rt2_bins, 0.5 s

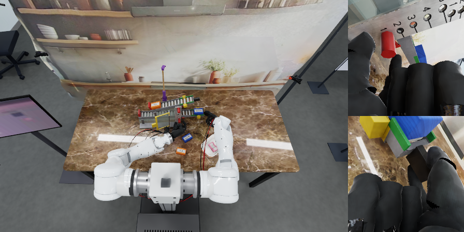R 604 -259 75, 94 33 0, 0 -1 100, 23, tips 11 -125 206, 16 -160 190, -24 -127 100, -12 -128 91, 9 -120 81. L 525 -59 62, 97 2 -25, 9 -96 26, 37, tips -30 119 205, -17 162 197, -28 125 101, -16 123 93, 2 118 87. Camera -164 -33 1264, 53 1 -85, 3 -100 0

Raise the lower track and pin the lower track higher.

0 128 128 128 129 128 128 255 128 128 128 128 128 128 128 128 128 128 128 128 128 128 128 134 128 127 128 128 128 255 138 137 125 134 117 122 128 128 128 128 128 128 128 128 128
